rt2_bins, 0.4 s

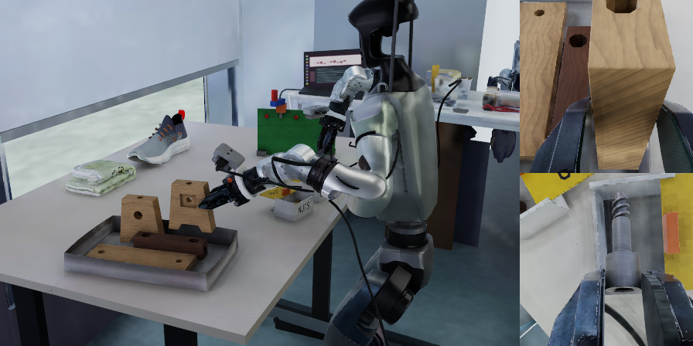R 226 -173 87, 14 41 -90, 80 -58 -14, 18. L 276 325 105, 85 20 -48, 23 -97 0, 28. Camera -339 1240 549, 45 -83 -33, -88 -47 0

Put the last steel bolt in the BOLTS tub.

0 127 131 119 128 128 128 255 126 128 113 129 128 128 255
